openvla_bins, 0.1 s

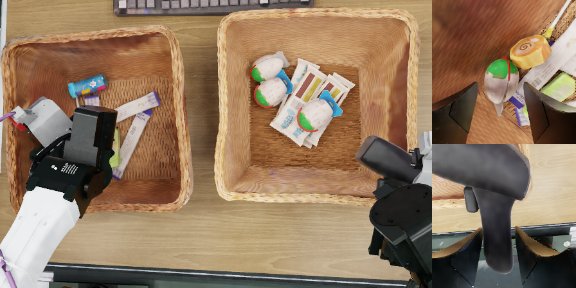R 245 104 592, 13 -37 92, 99 9 -11, 40. L -266 26 830, -52 -24 82, 69 -68 24, 57. Camera 855, -11 -3 -99

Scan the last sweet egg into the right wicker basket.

128 128 128 128 128 128 0 128 129 130 128 128 128 175
